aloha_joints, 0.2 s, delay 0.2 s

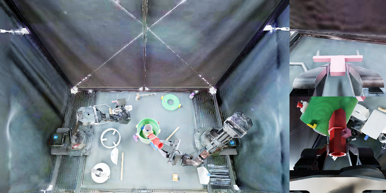R joints 40 -8 49 -100 68 102, -62 -91 227, 44 89 -15, -81 32 -50, 35. L joints 19 27 26 68 72 -131, 290 200 56, 81 37 -45, 33 -93 -17, 25. Camera -248 10 1228, 45 -1 -89, 0 -100 1
[0.330, 0.473, 0.454, 1.189, 1.253, -2.279, 0.40, 0.701, -0.135, 0.858, -1.740, 1.182, 1.787, 0.57]

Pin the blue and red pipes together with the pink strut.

[0.027, 0.251, 0.565, 1.182, 1.435, -1.911, 0.00, 0.701, -0.135, 0.858, -1.740, 1.182, 1.787, 0.00]
